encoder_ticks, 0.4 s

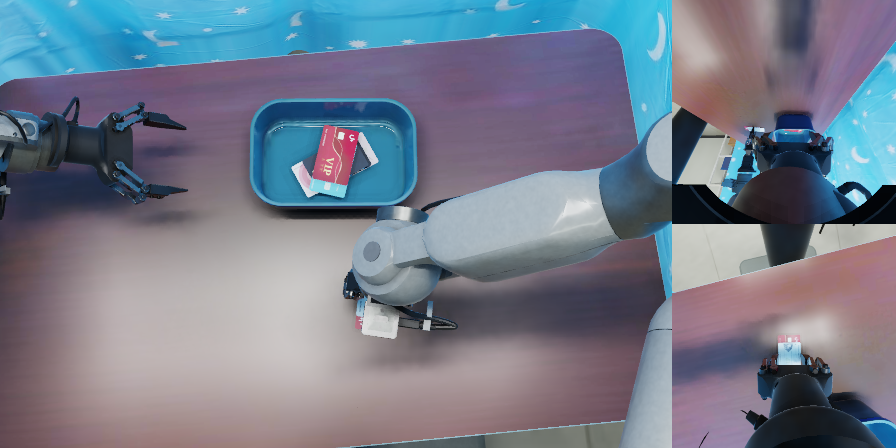R joints 25 65 -103 109 -10 -12 -50, 300 -63 12, 0 1 -100, 20 98 1, 53. L joints 6 -36 47 -65 142 14 -67, 493 193 123, 0 -79 -62, 100 0 0, 89. Camera 152 7 1222, 21 -1 -98, -7 -100 0
2329,2784,881,3283,1931,1907,1476,53,2121,1636,2584,1313,3658,2206,1291,89

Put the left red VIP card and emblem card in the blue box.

2355,2774,889,3309,1945,1907,1460,45,2121,1636,2584,1313,3658,2206,1291,89
